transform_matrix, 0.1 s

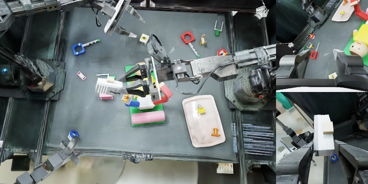R -113 76 348, -19 97 -13, 86 10 -49, 31. L 156 38 229, -16 -84 -52, -65 49 -58, 53. Camera -292 25 909, 28 0 -96, 5 -100 1
right matrix: 0.465 0.865 -0.190 -0.113 0.204 0.105 0.973 0.076 0.862 -0.491 -0.128 0.348; gripper: 0.031
left matrix: -0.744 -0.649 -0.160 0.156 -0.246 0.488 -0.838 0.038 0.622 -0.584 -0.522 0.229; gripper: 0.053

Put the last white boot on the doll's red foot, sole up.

right matrix: 0.473 0.871 -0.133 -0.081 0.206 0.037 0.978 0.073 0.857 -0.490 -0.162 0.341; gripper: 0.000
left matrix: -0.688 -0.716 -0.116 0.176 -0.310 0.436 -0.845 0.044 0.656 -0.546 -0.522 0.212
